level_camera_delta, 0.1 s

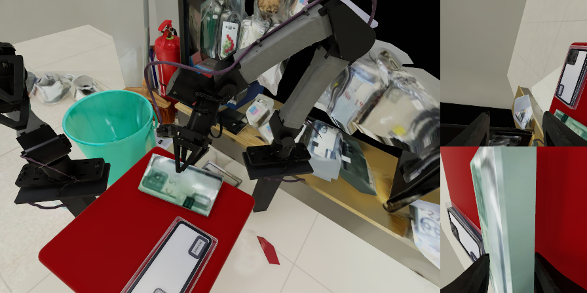R -50 438 324, -31 64 -70, 25 76 59, 34. L -265 222 247, 71 15 -68, -30 95 -10, 40. Camera 861, 7 74 67, 100 -9 0

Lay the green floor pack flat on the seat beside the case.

R501503501501499501501 L500500500500500500499
